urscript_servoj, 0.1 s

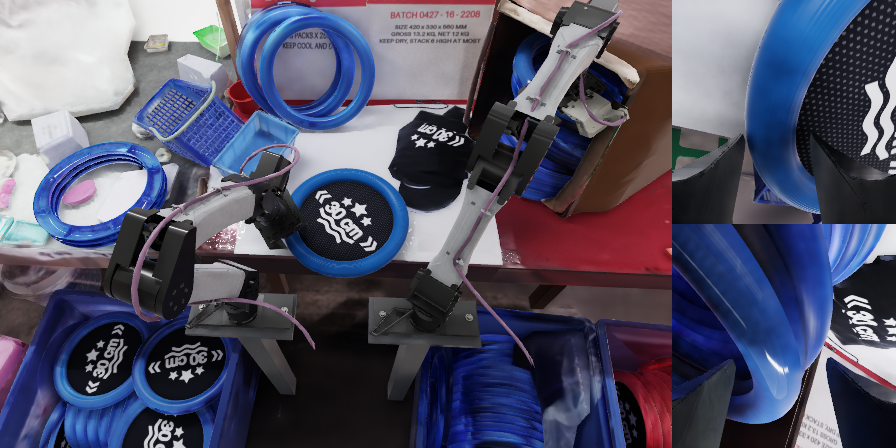R joints -33 117 128 -80 2 113, 409 -427 246, 28 -23 -93, -50 79 -35, 69. L joints -18 62 27 -35 0 -50, 174 103 34, 32 -11 -94, 48 -83 27, 49. Camera -313 -55 872, 53 6 -84, 5 -100 -4
servoj([-0.5778, 2.0479, 2.2340, -1.3901, 0.0398, 1.9714]) # right
rq_move(53) # right
servoj([-0.3157, 1.0893, 0.4659, -0.6024, 0.0078, -0.8785]) # left
rq_move(111) # left

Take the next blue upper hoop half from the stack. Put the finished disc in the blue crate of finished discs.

servoj([-0.5749, 2.0091, 2.1816, -1.3679, 0.0183, 1.9643]) # right
rq_move(54) # right
servoj([-0.3293, 1.0782, 0.4385, -0.5768, -0.0094, -0.9162]) # left
rq_move(108) # left
